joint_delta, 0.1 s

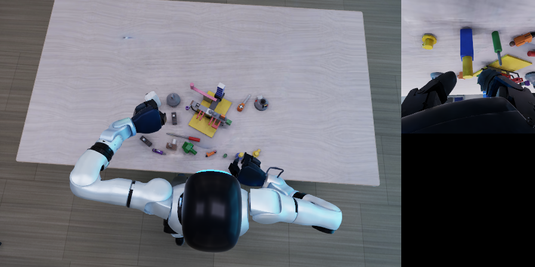R joints 10 -79 51 -30 -110 30 -40, 146 -126 100, 68 6 -73, -5 100 4, 28, tips -17 72 127, -16 107 125, -51 51 53. L joints -70 103 -85 -15 67 -5 43, 295 213 187, 71 17 -68, 4 -98 -20, 26, tips 3 66 126, 3 99 132, 43 43 56. Camera 31 27 996, 23 1 -97, 3 -100 0

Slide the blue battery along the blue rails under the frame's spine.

R494521504531480495497507t500500500i500499500 L500500500500500500500506i500500500
